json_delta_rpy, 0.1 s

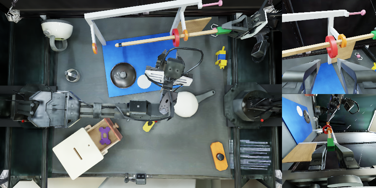R 271 -288 226, -14 99 1, 1 0 100, 20. L 181 -109 226, 92 -19 -35, -20 -98 1, 33. Camera 3 -10 870, 6 1 -100, 0 -100 -1

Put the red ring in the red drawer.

{"right": {"grip": 0.12}, "left": {"position": {"x": 0.0, "y": -0.3, "z": 0.7}, "rotation": {"roll": 0.1, "pitch": -0.1, "yaw": 0.1}, "grip": 0.55}}
